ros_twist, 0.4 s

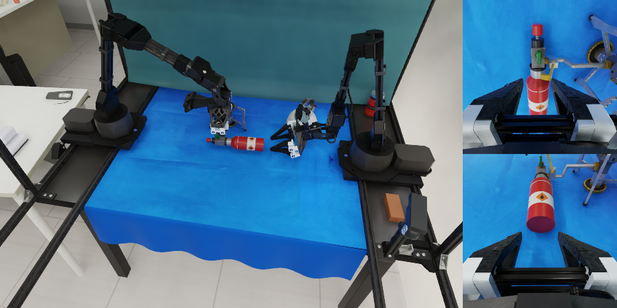R 16 -135 41, -5 93 -36, 100 5 0, 55. L 1 49 92, 15 -1 -99, 99 4 14, 41. Camera -819 -128 792, 70 13 -70, 17 -99 -1

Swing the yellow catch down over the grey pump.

right_twist: {linear: {x: 0.000, y: 0.000, z: 0.000}, angular: {x: 0.00, y: 0.00, z: 0.00}}
right_gripper: {position: 0.056}
left_twist: {linear: {x: -0.019, y: -0.001, z: -0.015}, angular: {x: 0.00, y: 0.00, z: 0.00}}
left_gripper: {position: 0.040}
